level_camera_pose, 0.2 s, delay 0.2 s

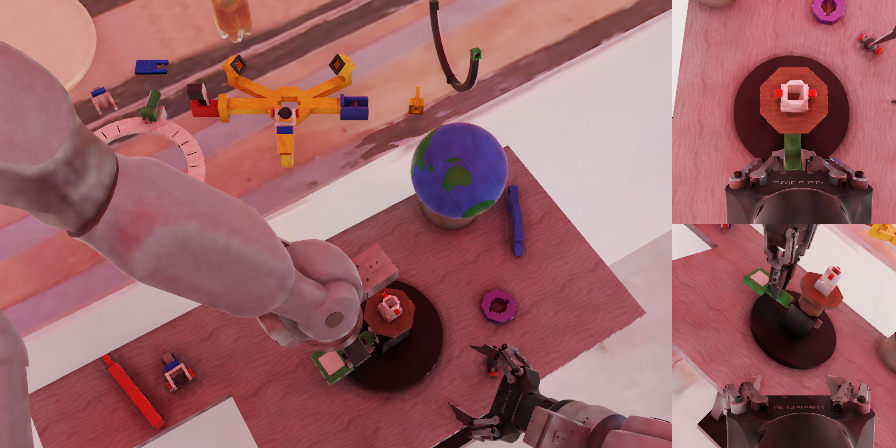R 168 930 251, -47 71 53, 37 -38 85, 78. L 25 934 294, 17 98 11, 56 0 -83, 20. Camera 882, 0 89 46, 100 0 0
R542732313453571553537462585078 L506734323517598511556500417020

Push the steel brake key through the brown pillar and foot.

L508733325517598511556500417000
